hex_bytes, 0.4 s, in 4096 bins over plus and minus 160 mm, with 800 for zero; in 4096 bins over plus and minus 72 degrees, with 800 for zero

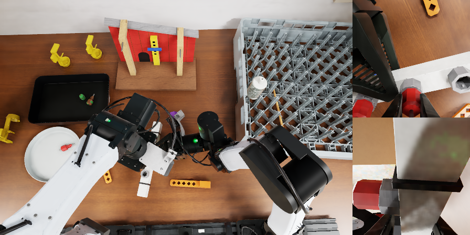R -64 701 166, -98 17 -15, 16 99 5, 33. L -82 663 145, 18 98 1, -42 9 -90, 17. Camera 792, 0 93 36, 100 0 0

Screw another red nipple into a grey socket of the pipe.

80980580F7ED8F57FCAA480780E8007F98057FDF8F
